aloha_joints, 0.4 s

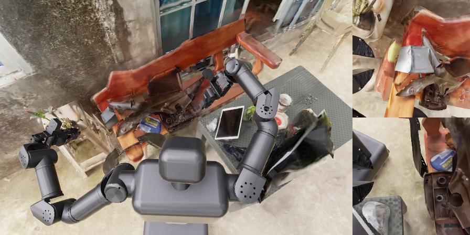R joints -110 -27 103 -57 -138 89 -14, 489 -132 220, -8 29 -95, 45 -84 -30, 19. L joints 35 51 57 -96 14 22 -76, 329 595 143, 59 -37 -72, -61 -79 -9, 17. Camera -151 22 1223, 49 0 -87, 3 -100 1
[0.615, 0.887, 0.988, -1.682, 0.245, 0.392, -1.330, 0.18, -1.916, -0.479, 1.796, -0.999, -2.401, 1.550, -0.253, 0.20]

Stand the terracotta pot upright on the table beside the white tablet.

[0.485, 1.005, 0.813, -1.391, 0.271, 0.224, -1.305, 0.19, -1.917, -0.479, 1.797, -1.000, -2.401, 1.548, -0.254, 0.19]
